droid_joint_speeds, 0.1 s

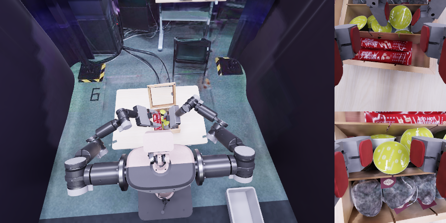R joints -44 101 -145 45 -143 62 -50, 471 -43 67, 19 33 -93, 98 0 20, 48. L joints -124 -92 152 -93 -28 75 12, 468 22 148, 24 -50 -83, -97 -18 -17, 91. Camera -159 -17 1466, 47 -3 -88, -7 -100 0

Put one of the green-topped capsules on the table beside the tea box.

[0.02, -0.11, -0.07, 0.32, 0.06, 0.19, 0.16, 0.55, 0.00, 0.00, 0.00, 0.00, 0.00, 0.00, 0.00, 0.15]
